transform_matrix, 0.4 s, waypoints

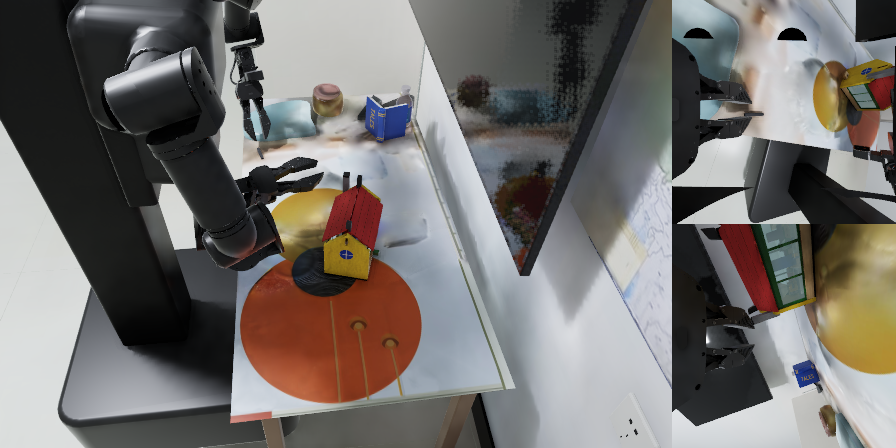R 238 135 184, 92 39 -7, -35 87 34, 33. L 76 486 51, 15 -51 -85, -96 -28 0, 27. Camera 194 -895 1032, 7 70 -71, 100 -9 0
right matrix: -0.190 -0.350 0.917 0.238 0.288 0.873 0.393 0.135 -0.939 0.339 -0.065 0.184; gripper: 0.033
left matrix: 0.235 -0.961 0.147 0.076 -0.816 -0.278 -0.507 0.486 0.528 -0.001 -0.849 0.051; gripper: 0.027

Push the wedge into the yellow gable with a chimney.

right matrix: -0.192 -0.349 0.917 0.238 0.288 0.874 0.393 0.135 -0.938 0.339 -0.067 0.184
left matrix: 0.239 -0.959 0.153 0.062 -0.801 -0.284 -0.527 0.487 0.549 0.003 -0.836 0.050; gripper: 0.026
